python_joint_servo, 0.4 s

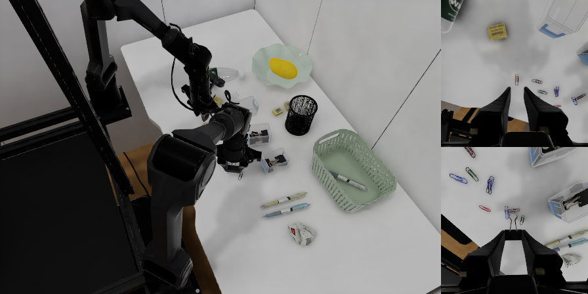R joints 39 106 -64 -2 53 -18, 252 -101 65, 0 -1 -100, 85 -52 0, 32. L joints -39 101 -59 2 51 -65, 244 111 59, 0 0 -100, 41 -91 0, 24. Camera 38 -514 883, 21 50 -84, 92 -40 -1
right.servo_j([0.685, 1.843, -1.120, -0.034, 0.932, -0.309])
right.gripper.move(0.032)
left.servo_j([-0.685, 1.771, -1.035, 0.028, 0.884, -1.129])
left.gripper.move(0.024)

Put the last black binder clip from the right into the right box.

right.servo_j([0.685, 1.835, -1.136, -0.030, 0.955, -0.313])
right.gripper.move(0.021)
left.gripper.move(0.022)
